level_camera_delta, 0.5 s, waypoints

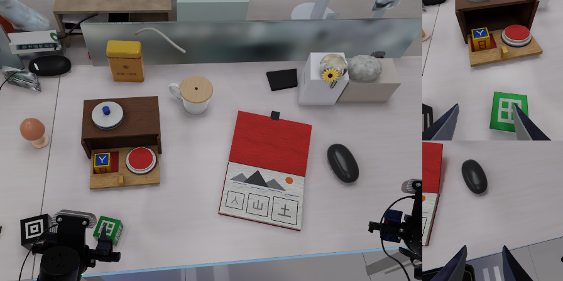R 431 695 233, 10 77 64, 99 0 -15, 39. L -210 786 226, 7 52 85, 100 2 -10, 61. Camera 865, 6 86 50, 100 -7 0

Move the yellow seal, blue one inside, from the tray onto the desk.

R500500500500500500501 L502514644503477498499
